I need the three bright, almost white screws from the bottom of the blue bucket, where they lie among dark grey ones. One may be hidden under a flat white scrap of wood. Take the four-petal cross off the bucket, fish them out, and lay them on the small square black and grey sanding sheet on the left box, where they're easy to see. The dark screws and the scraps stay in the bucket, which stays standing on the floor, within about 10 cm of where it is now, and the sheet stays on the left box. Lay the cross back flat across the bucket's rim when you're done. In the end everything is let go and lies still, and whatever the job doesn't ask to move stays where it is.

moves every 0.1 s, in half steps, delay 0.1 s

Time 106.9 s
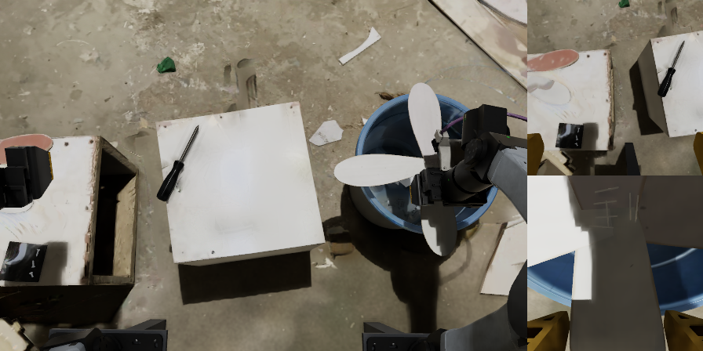C577 R583707287496600492600504498059 L418625283497589545600503501093

R525558543517480496490
R518552538517484496490
R512538532515486496490
R513530528513490495490
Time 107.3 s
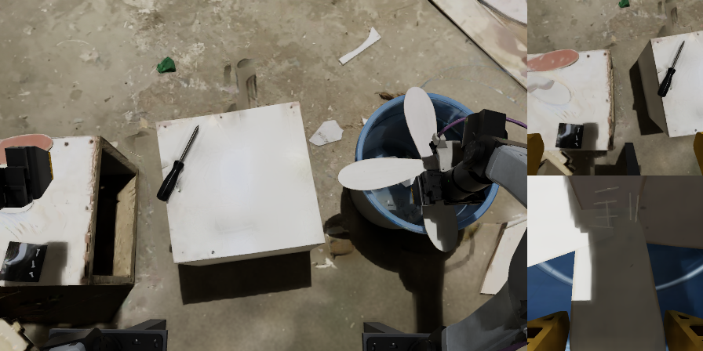C577 R586716289496600494600504504059 L418625283497589545600503501093

R512518522511490495490
R510510517508492497490
R507506513506492497490
R507506513506492497490
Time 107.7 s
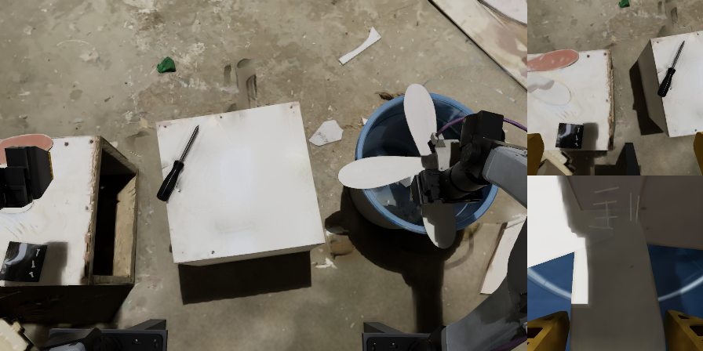C577 R587718291497600496600503505059 L418625283497589545600503501093

R507506511506492499490
R507504511504492498490
R505504511504492498490
R503502508504494498490
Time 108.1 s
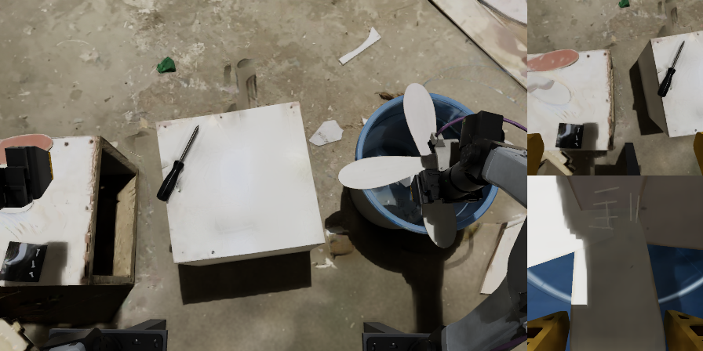C577 R587719291498600497600502506059 L418625283497589545600503501093

R503502508
R501500506
R501500506502496500524
R501500506502496500524
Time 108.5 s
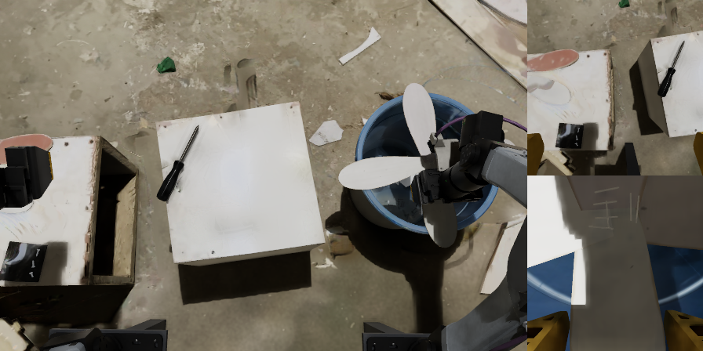C577 R587719291498600497600502507062 L418625283497589545600503501093

R502500504502498500516
hold
R500496498
R498496496
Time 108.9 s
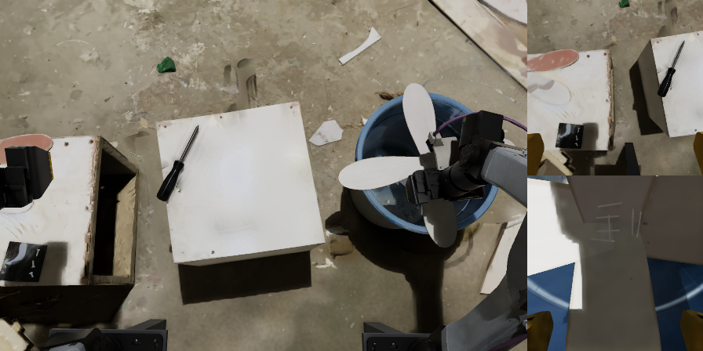C577 R588720292499600499599501511081 L418625283497589545600503501093

R498496496
R498496498
R498476498504504498500
R498458498508504497500
R497424494519504496500
R498394496529504493500
R497388490531502492500
R494396479531502494500
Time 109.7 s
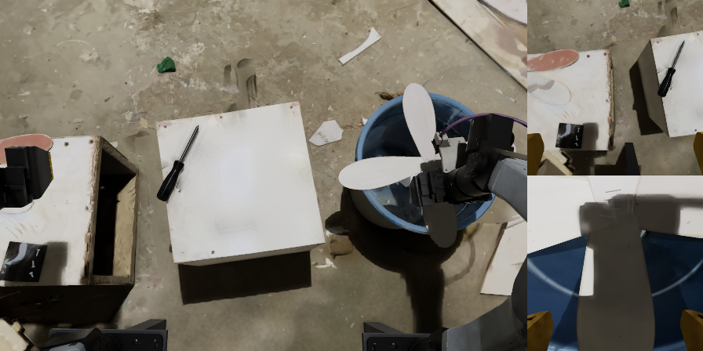C577 R588710291501600508600498510081 L418625283497589545600503501093

R491422471523502495500
R492438467519502496500
R493454477515502496500
R496464483512502497500
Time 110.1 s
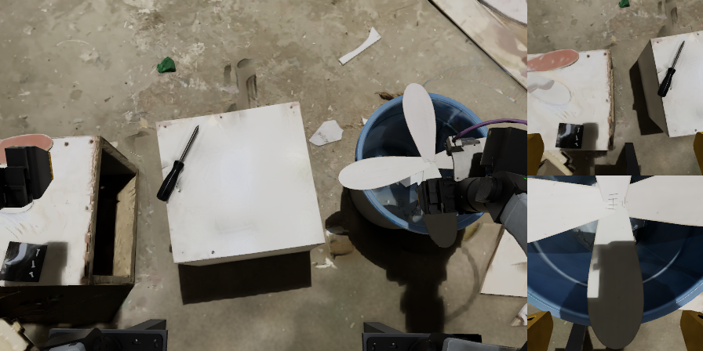C577 R587699287504598521599494509081 L418625283497589545600503501093

R497476492510502497500
R498484496506502499500
R500488500
R500488502
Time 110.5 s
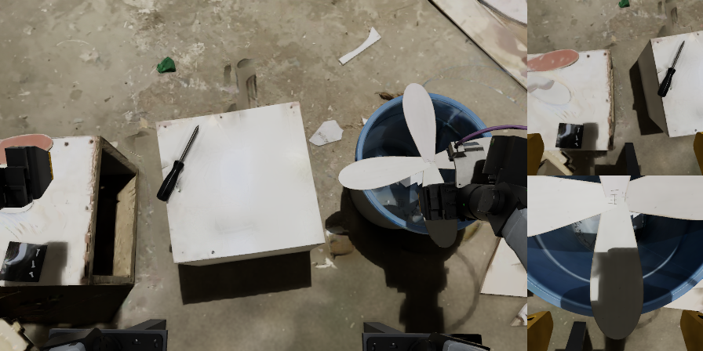C577 R586696285504597523599493509081 L418625283497589545600503501093

R500488502506502499500
R500486504506502499500
R500488502
R500492502
hold
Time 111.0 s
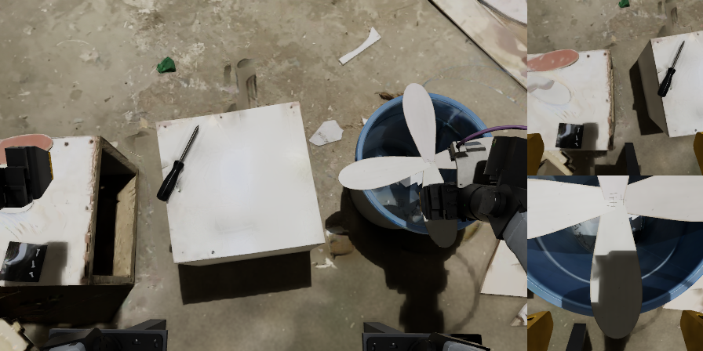C577 R586695285505597525599493508081 L418625283497589545600503501093

hold
hold
hold
hold
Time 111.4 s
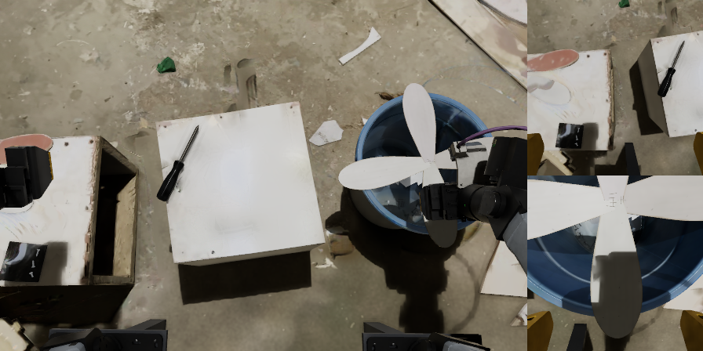C577 R586695285505597525599493508081 L418625283497589545600503501093

hold
hold
hold
hold
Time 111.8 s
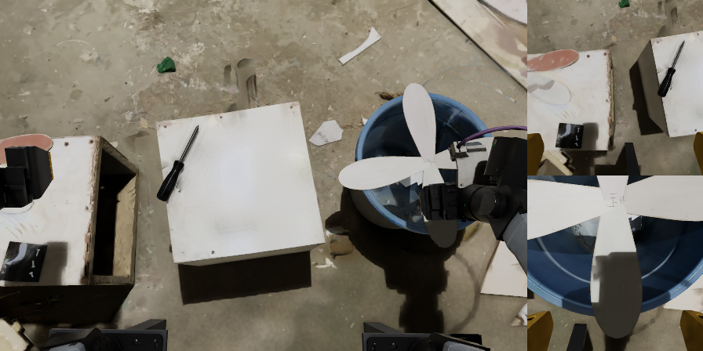C577 R586695285505597525599493508081 L418625283497589545600503501093

hold
hold
hold
hold
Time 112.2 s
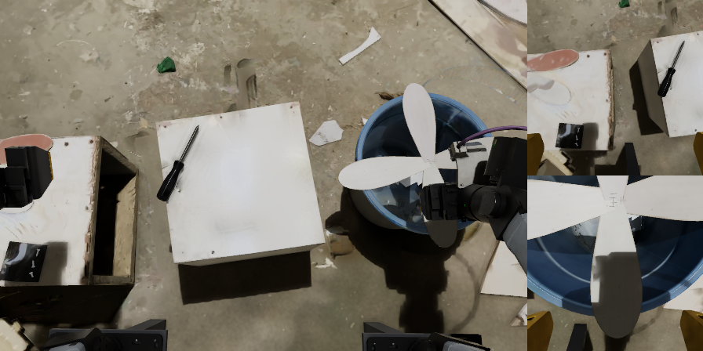C577 R586695285505597525599493508081 L418625283497589545600503501093

hold
hold
hold
hold
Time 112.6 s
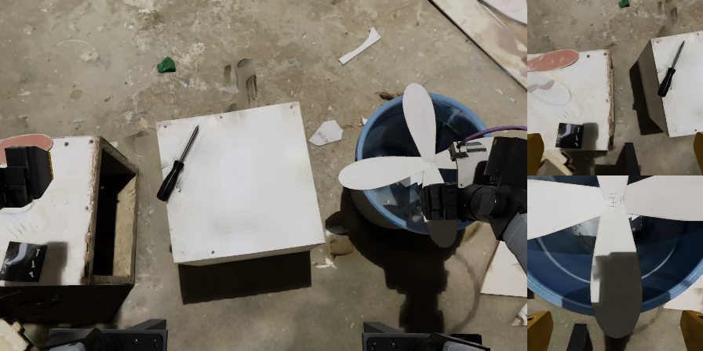C577 R586695285505597525599493508081 L418625283497589545600503501093

done
